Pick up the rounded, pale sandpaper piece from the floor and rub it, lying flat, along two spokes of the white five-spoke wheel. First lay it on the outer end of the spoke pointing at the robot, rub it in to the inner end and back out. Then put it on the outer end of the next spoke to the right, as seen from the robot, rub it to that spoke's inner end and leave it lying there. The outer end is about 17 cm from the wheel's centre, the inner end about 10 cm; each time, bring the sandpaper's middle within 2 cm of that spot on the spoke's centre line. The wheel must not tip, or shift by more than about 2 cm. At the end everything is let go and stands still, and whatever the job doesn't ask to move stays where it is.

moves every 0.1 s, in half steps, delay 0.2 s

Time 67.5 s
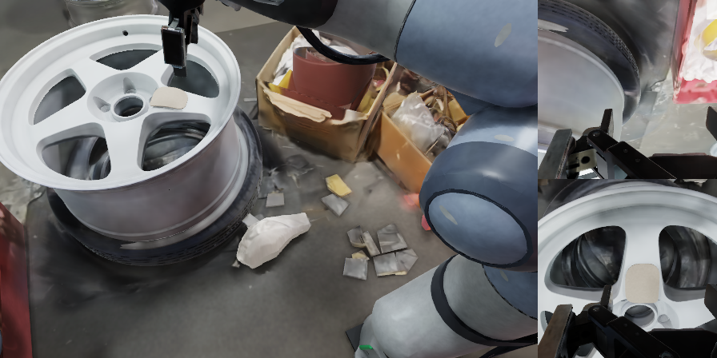C557 R468602377486599502491501400088e561558293 L390623298481588544407498464088e461581166

hold
hold
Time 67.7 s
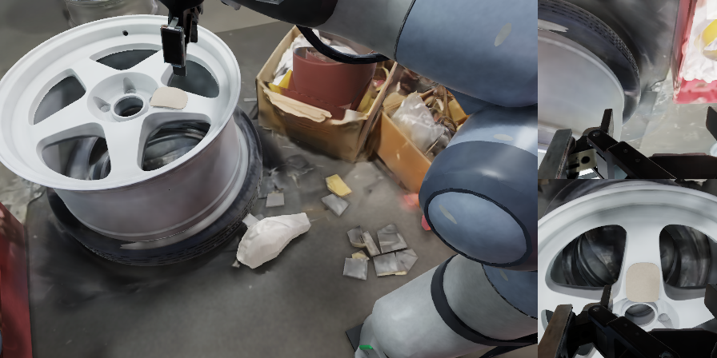C557 R468602378486599502491501400088e561558294 L390623298481588544407498464088e461581166

done
